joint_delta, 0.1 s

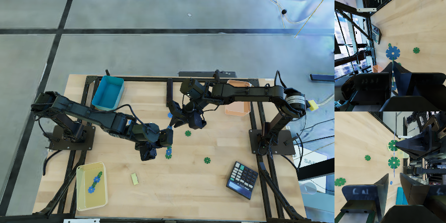R joints -11 97 75 -26 -32 -101, 10 -6 215, -39 67 -64, -2 68 73, 24. L joints -12 91 71 -27 -8 83, -77 25 209, -3 -68 -73, 3 73 -68, 1. Camera -305 16 1027, 42 1 -91, 2 -100 0

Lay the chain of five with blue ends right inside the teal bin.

R504505500506504504499 L500500500500500500499
